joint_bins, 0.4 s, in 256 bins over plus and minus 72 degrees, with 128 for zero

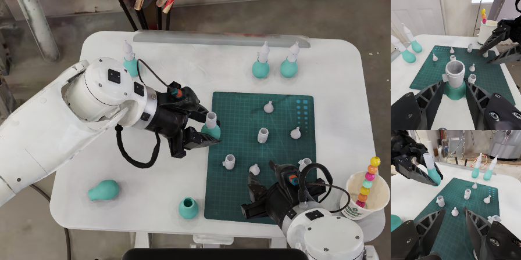R joints -124 -96 87 -134 -25 39 30, 365 -95 56, 77 31 -56, 36 -93 -1, 37. L joints 46 -51 -31 -88 -25 24 -50, 437 0 66, 8 -74 -67, -100 -10 -2, 37. Camera 0 0 855, 49 4 -87, 3 -100 -2

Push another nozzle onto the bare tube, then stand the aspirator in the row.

128 128 128 129 128 126 128 115 128 128 128 128 128 128 128 0
